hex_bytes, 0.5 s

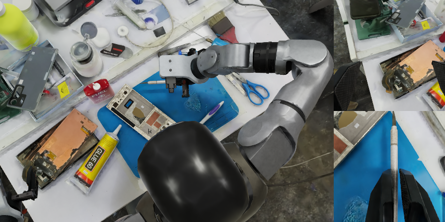R 10 965 256, -57 82 -3, -5 0 100, 7. L -312 834 28, -18 59 79, 97 -2 24, 82. Camera 1007, 0 98 19, 100 0 0

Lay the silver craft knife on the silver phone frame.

A255CB96B7A980488CFFF800800800800800800000
